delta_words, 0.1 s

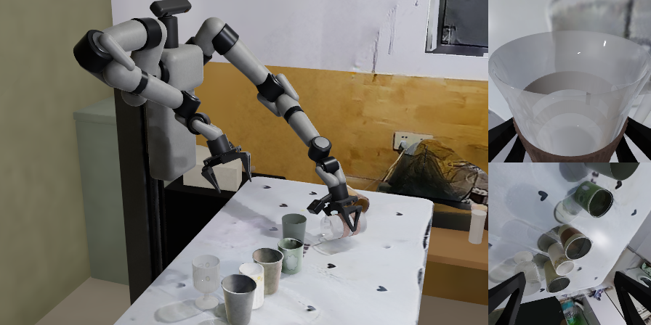R -28 601 1477, 37 90 -24, 92 -38 -3, 89. L 311 796 1611, 23 95 -20, -43 28 86, 74. Base. Camera 857, 0 34 94, 100 0 0

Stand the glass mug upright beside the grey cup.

R right 0 open 1 L right 6 up 4 away 4 tipright 1 close 11 B500500500
